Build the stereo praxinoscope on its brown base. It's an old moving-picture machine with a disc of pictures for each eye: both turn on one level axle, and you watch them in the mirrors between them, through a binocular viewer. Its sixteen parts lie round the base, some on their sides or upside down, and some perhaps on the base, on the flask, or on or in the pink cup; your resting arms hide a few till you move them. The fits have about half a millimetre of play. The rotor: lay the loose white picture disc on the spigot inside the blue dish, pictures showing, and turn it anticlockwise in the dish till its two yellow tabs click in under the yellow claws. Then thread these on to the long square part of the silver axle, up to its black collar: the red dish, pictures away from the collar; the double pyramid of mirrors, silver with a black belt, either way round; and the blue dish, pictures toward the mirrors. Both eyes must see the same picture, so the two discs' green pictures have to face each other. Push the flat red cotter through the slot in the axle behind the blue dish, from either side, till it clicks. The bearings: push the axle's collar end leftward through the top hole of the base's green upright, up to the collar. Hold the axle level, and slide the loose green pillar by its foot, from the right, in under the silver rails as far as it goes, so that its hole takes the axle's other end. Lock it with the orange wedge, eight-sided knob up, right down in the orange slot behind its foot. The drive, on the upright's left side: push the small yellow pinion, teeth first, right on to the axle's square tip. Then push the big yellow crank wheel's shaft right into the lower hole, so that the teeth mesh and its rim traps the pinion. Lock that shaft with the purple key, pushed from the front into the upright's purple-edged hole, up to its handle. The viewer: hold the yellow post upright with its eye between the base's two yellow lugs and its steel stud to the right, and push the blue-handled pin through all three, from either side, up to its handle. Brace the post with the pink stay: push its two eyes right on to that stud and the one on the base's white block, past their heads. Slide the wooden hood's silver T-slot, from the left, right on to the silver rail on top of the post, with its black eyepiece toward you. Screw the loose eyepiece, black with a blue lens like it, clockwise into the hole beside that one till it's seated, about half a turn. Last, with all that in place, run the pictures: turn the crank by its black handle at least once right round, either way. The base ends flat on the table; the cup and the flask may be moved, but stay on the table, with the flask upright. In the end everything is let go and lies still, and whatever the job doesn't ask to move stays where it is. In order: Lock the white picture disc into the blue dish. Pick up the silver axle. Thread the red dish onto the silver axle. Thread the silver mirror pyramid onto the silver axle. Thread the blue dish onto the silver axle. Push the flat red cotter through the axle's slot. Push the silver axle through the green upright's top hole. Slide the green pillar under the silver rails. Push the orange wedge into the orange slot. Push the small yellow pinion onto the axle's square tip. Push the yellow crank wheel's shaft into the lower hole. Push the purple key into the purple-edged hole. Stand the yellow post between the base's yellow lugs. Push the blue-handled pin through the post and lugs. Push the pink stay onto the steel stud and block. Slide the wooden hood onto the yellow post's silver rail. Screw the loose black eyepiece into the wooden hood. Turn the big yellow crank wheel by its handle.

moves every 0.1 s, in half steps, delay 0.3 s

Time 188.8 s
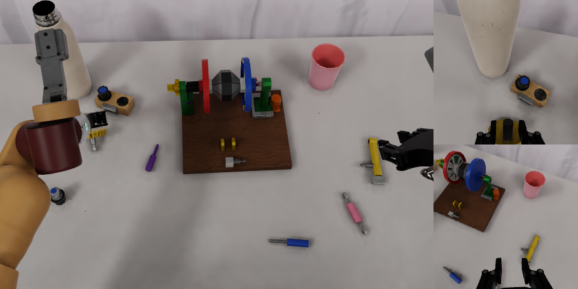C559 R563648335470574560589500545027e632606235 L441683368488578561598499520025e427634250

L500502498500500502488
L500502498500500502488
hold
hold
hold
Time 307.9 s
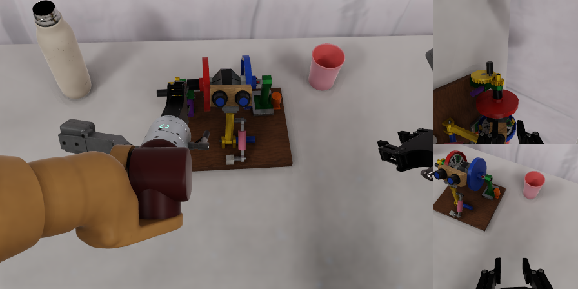C559 R563648335470574560589500545029e632609234 L485658362508555583499417555026e438568265

L452536533502504496500
L462540533504504496500e470560500
L464540530502504496500e470564498
L479528519
L499520516502502496500
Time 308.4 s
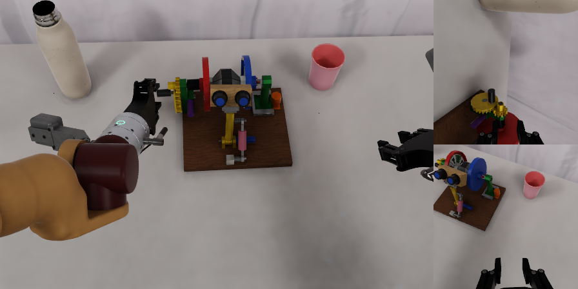C559 R563648335470574560589500545029e632609234 L474665369514553584498416554026e430577264

L513520515504504496500
L515520511
L513516511502504498500
L513510511e502522502
L509510509502502498500e500520502
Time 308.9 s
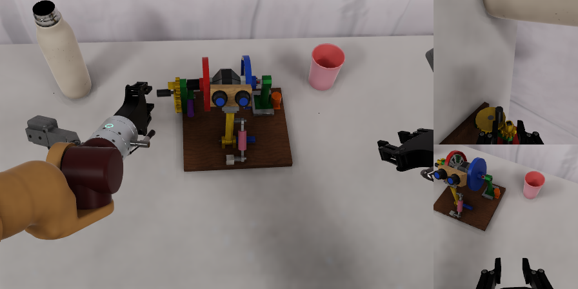C559 R563648335470574560589500545029e632609234 L471673373517552584497415553026e428587265

L508510507
L510508507502502498500
L512508507502504496500
L508504507
L506500504
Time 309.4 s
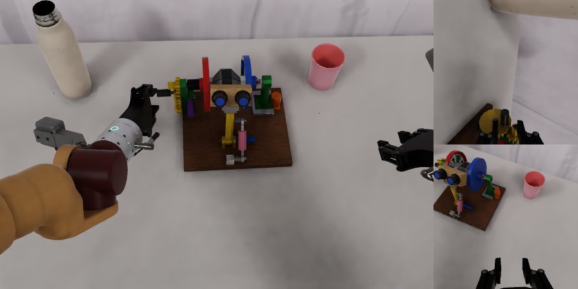C559 R563648335470574560589500545029e632609234 L473677375520550584497414552026e429591266

L506496502
L506498500
L506498500
L504496500
L504498500
L504498500
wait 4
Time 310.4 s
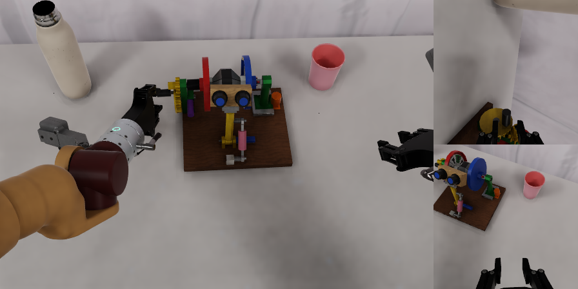C559 R563648335470574560589500545029e632609234 L474677376521549584496414551026e430593267

L503506510
L505510518
L503514520
L499512516502498500500
L499510514
L499510512
L499508510
L499508510502500500500
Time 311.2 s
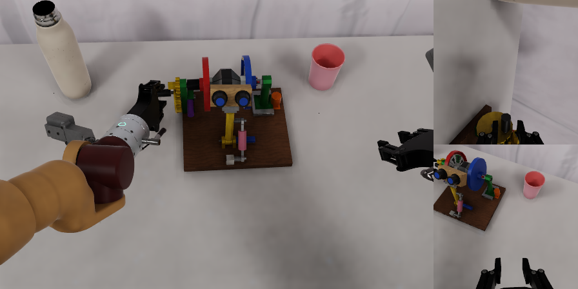C559 R563648335470574560589500545029e632609234 L475680380521548585496414550026e434596268

L499508510
L498506506500500502474
L498502502500500502474
L498502500500500500486
L496502500500498500487
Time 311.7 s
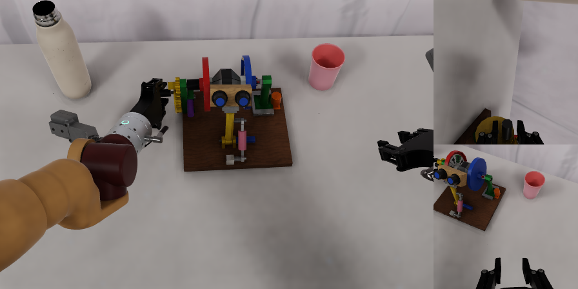C559 R563648335470574560589500545029e632609234 L476681382522548585497413549014e436598269

L496502500500498500487
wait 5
L498500494
L499500486
L499504484
L499506484
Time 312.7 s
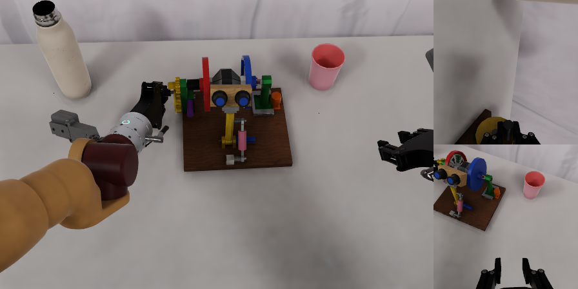C559 R563648335470574560589500545029e632609234 L476681382521547585496413549013e436598269

L499508486
L499510490
L499512492
L499516492
L498520494
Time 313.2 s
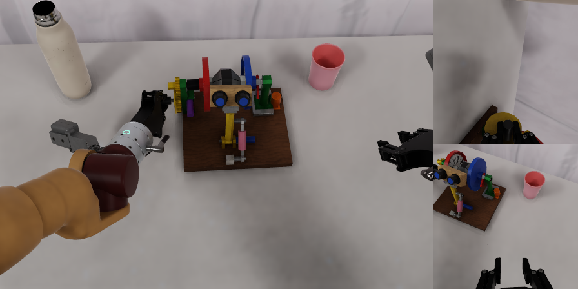C559 R563648335470574560589500545029e632609234 L476683378521548585496413549013e434598268

L498522496
L498518500
L498516504
L497516508
L497516510
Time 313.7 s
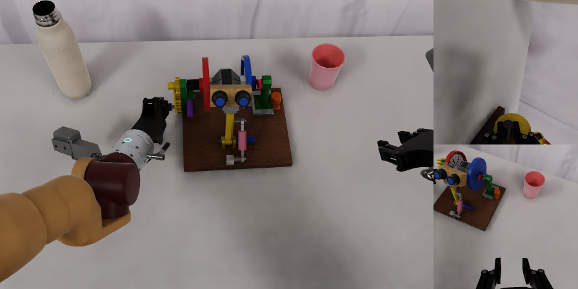C559 R563648335470574560589500545029e632609234 L476687378521548585496413549013e435600268

L497514512
L497512514
L497508514
L497506516
L497504516
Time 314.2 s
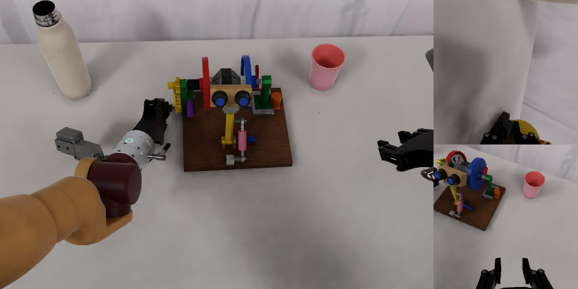C559 R563648335470574560589500545029e632609234 L476690380521547585496413549013e437604269

L497500516
L497498516
L497496516
L497494514
L497492512
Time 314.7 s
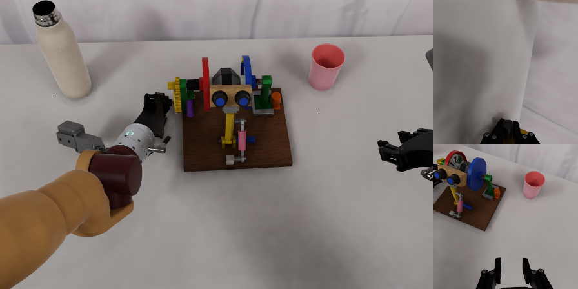C559 R563648335470574560589500545029e632609234 L476690384521547585496413549013e440606270

L497490508
L497486510
L497482510
L497476508
L498476504
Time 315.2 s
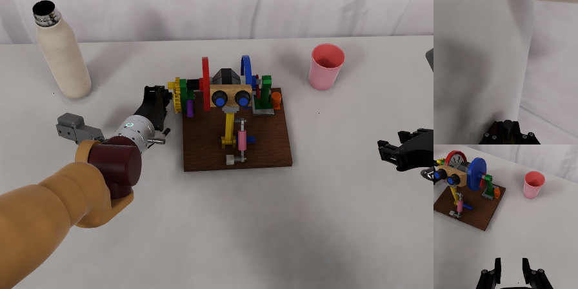C559 R563648335470574560589500545029e632609234 L476689386521548585497413550013e442606270

L498480500
L498482496
L498482494
L499484490
L501486488
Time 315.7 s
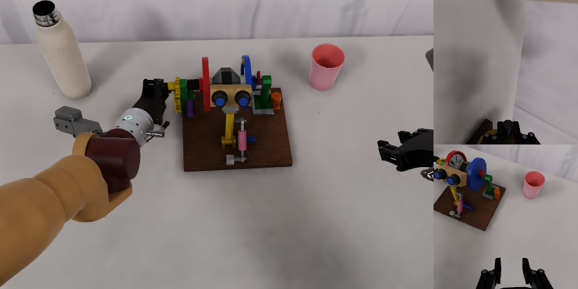C559 R563648335470574560589500545029e632609234 L476684387521548585497413549013e440603270

L501490488
L499492486
L499494484
L501498484
L501498492
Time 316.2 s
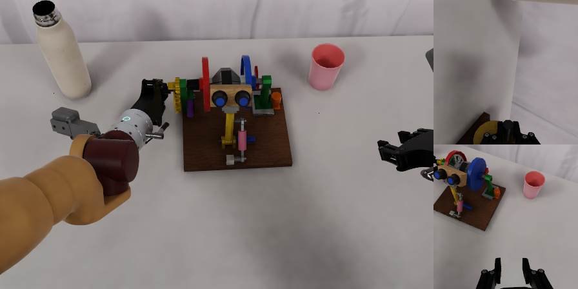C559 R563648335470574560589500545029e632609234 L476681384521548585496413549013e437599269

L501500492
L499502490
L501502492
L501504492
L501506492
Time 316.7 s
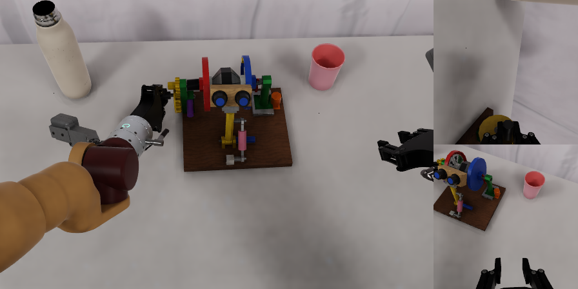C559 R563648335470574560589500545029e632609234 L476682380521548585496413549013e435598269

L500506494
L500504496
L498502498
hold
hold
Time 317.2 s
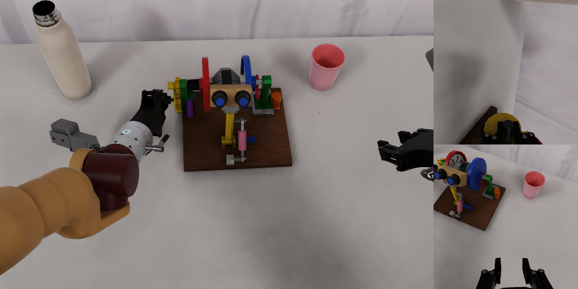C559 R563648335470574560589500545029e632609234 L476682379521548585496413549013e434598268

hold
hold
hold
hold
hold
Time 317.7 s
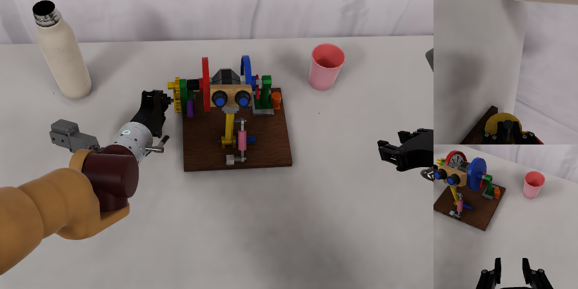C559 R563648335470574560589500545029e632609234 L476683379521548585496413549013e434598268

hold
hold
L500500500500500500514
L500500500500500500513
L500500500500500500510
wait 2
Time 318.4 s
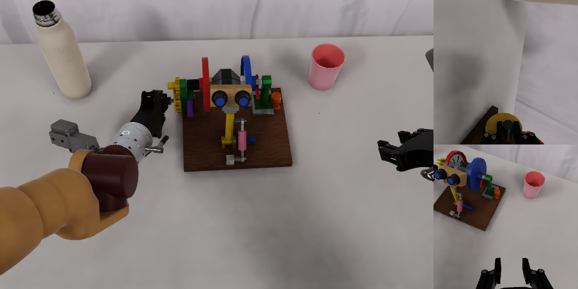C559 R563648335470574560589500545029e632609234 L475683379521548585497413549023e434598268

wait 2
L499490488
L496484474
L490480467
L492482465
L476472466
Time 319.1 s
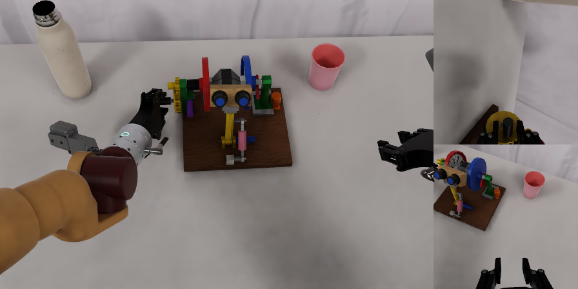C559 R563648335470574560589500545029e632609234 L475682377521548585496413549025e432596268

L458466465
L457470479
L473482490
L482490497
L484492497
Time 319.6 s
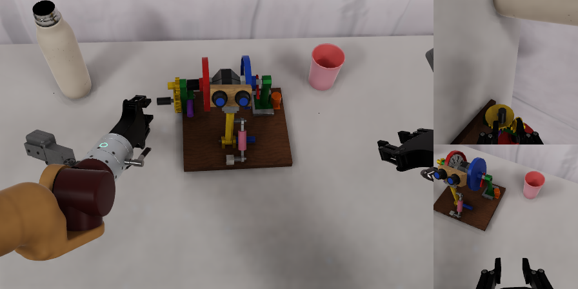C559 R563648335470574560589500545029e632609234 L468675368521548585497413549025e423589262

L486492497
L486492497
L486494497
L486494497
L492496497
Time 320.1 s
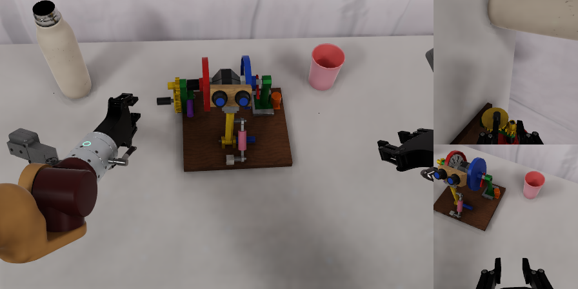C559 R563648335470574560589500545029e632609234 L464672368521548585497413549025e420587260

L496498498
hold
hold
hold
hold
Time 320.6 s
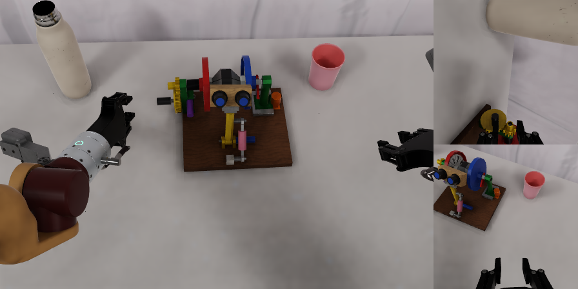C559 R563648335470574560589500545029e632609234 L462671367521548585497413549025e418586259

hold
hold
hold
hold
hold
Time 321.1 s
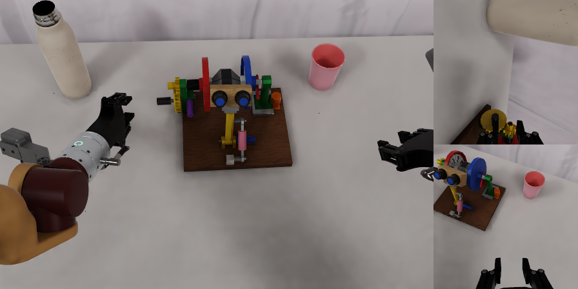C559 R563648335470574560589500545029e632609234 L462671367521548585497413549025e418586259

hold
hold
hold
hold
hold
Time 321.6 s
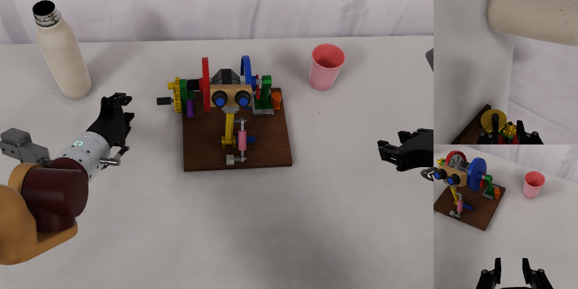C559 R563648335470574560589500545029e632609234 L462671367521548585497413549025e418586259

done
